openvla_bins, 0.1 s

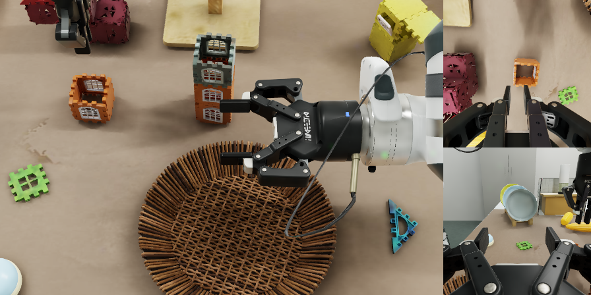R 2 -19 799, -100 1 0, -1 -86 50, 72. L -198 -152 930, 0 52 85, 0 85 -52, 21. Camera 867, 0 -51 -86

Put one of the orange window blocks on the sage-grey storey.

128 128 128 128 128 128 211 128 132 135 129 128 128 63
